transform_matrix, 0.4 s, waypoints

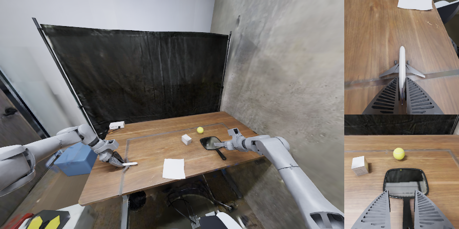R 649 -345 102, 69 19 -69, 26 -97 0, 61. L 524 376 28, 6 -43 -90, -99 -14 0, 16. Base. Camera 52 25 704, 87 0 -50, 0 -100 0
right matrix: 0.671 0.262 0.694 0.649 0.179 -0.965 0.192 -0.345 0.720 -0.005 -0.694 0.102; gripper: 0.061
left matrix: 0.124 -0.990 0.060 0.524 -0.893 -0.138 -0.428 0.376 0.432 0.000 -0.902 0.028; gripper: 0.016
base: 0.000 0.000 0.000

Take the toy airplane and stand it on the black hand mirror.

right matrix: 0.656 0.338 0.675 0.631 0.229 -0.941 0.248 -0.263 0.719 -0.009 -0.695 0.128; gripper: 0.057
left matrix: 0.121 -0.991 0.056 0.528 -0.893 -0.134 -0.430 0.354 0.434 0.003 -0.901 0.082; gripper: 0.000
base: 0.000 0.000 0.001
